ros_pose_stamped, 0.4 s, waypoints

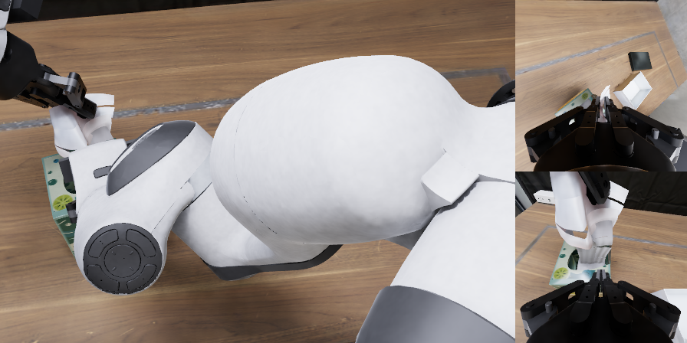R 508 172 147, 70 14 -70, 19 -98 0, 1. L 579 198 246, 16 -50 -85, -44 -81 40, 8. Camera 15 45 879, 56 -8 -83, -14 -99 0
right_pose: {position: {x: 0.5076, y: 0.1718, z: 0.1466}, orientation: {x: -0.918, y: -0.088, z: -0.384, w: 0.038}}
right_gripper: {position: 0.0012}
left_pose: {position: {x: 0.5791, y: 0.1984, z: 0.2462}, orientation: {x: 0.941, y: -0.200, z: 0.135, w: 0.239}}
left_gripper: {position: 0.0085}

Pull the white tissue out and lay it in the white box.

right_pose: {position: {x: 0.5049, y: 0.1719, z: 0.1378}, orientation: {x: -0.921, y: -0.091, z: -0.378, w: 0.037}}
right_gripper: {position: 0.0000}
left_pose: {position: {x: 0.5675, y: 0.1992, z: 0.3171}, orientation: {x: 0.943, y: -0.204, z: 0.125, w: 0.233}}
left_gripper: {position: 0.0000}
